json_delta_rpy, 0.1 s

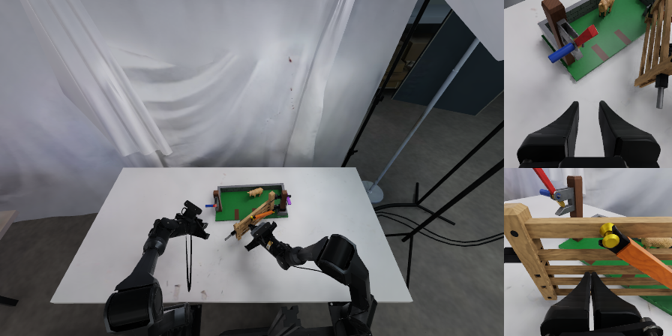R 328 48 92, 73 58 -36, 63 -77 4, 0. L 318 252 155, 49 -37 -79, -59 -81 1, 24. Camera -99 50 967, 66 -1 -75, -2 -100 -1

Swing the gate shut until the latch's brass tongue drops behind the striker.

{"left": {"position": {"x": 0.1, "y": 3.5, "z": -0.6}, "rotation": {"roll": 0.0, "pitch": -0.6, "yaw": 0.7}}}
